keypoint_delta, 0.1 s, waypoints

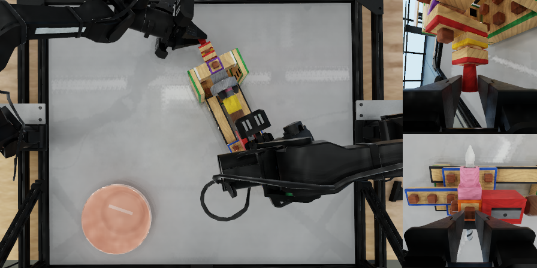R 125 573 -43, 0 100 -1, -43 1 90, 13. L -5 634 241, 89 43 -14, -45 87 -21, 18. Camera 716, -1 100 1, 100 1 0

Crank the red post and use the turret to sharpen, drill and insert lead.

R497500505496500513507500489 L501500499507485504491516497
